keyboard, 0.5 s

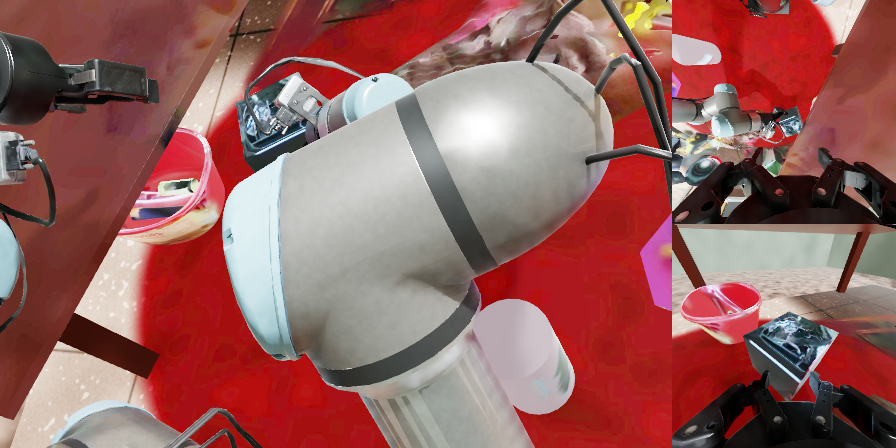R -397 813 613, -60 67 43, 58 0 81, 67. L -437 458 460, 8 88 46, -99 0 17, 88. Camera 868, -35 81 47, 92 40 0

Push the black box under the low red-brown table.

R> a19 f1 w22 i1 j1 x1
